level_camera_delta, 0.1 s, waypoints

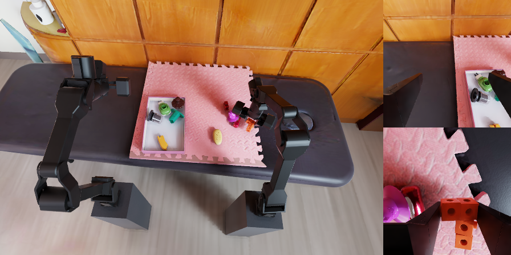R 296 881 531, 5 100 8, 87 -1 -49, 37. L -284 612 531, 4 62 78, 100 -1 -5, 85. Camera 926, 2 87 49, 100 -2 0

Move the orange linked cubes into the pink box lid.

R436460483500478500486 L500500500
